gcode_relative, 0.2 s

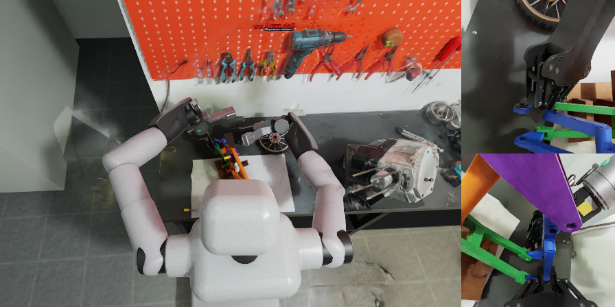R 531 26 96, 8 90 -43, 74 24 63, 9. L 508 86 56, -3 -25 -97, -94 -32 11, 9. Camera -117 42 1152, 47 -3 -88, -5 -100 1

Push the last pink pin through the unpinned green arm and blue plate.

T1 G91 G1 X-0.5 Y0.4 Z0.3 A0.0 B0.0 C0.0 S0.0
T2 G91 G1 X0.3 Y-0.7 Z0.0 A0.0 B0.0 C0.0 S0.0
